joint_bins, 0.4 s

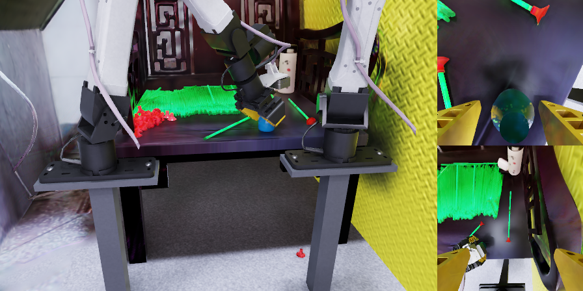R joints -14 76 98 -83 -6 -10, 274 -278 657, 50 -1 -87, -3 -100 -1, 94. L joints -59 105 57 -10 2 1, 214 -135 368, 24 -46 -85, -87 -49 2, 65. Camera -581 75 638, 92 -10 -39, -11 -99 0

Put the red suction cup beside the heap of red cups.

128 128 128 128 128 128 255 128 108 141 95 128 128 179
